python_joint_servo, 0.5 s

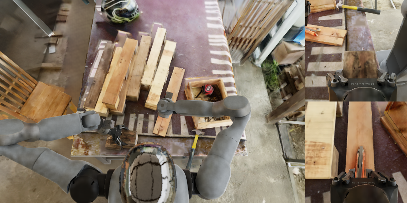R joints 19 60 -86 102 150 10 66, 496 -119 45, 37 -12 -92, -30 -95 0, 28. L joints 128 26 -54 -122 -48 8 31, 277 125 105, -7 -58 -81, -99 12 0, 82. Camera -37 -5 1282, 43 -1 -90, 0 -100 1
right.servo_j([0.331, 1.053, -1.499, 1.774, 2.618, 0.180, 1.150])
right.gripper.move(0.028)
left.servo_j([2.225, 0.455, -0.939, -2.127, -0.839, 0.131, 0.540])
left.gripper.move(0.082)

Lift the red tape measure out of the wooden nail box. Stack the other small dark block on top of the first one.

right.servo_j([0.320, 1.048, -1.490, 1.771, 2.611, 0.181, 1.150])
right.gripper.move(0.045)
left.servo_j([2.232, 0.457, -0.941, -2.123, -0.835, 0.124, 0.533])
left.gripper.move(0.100)
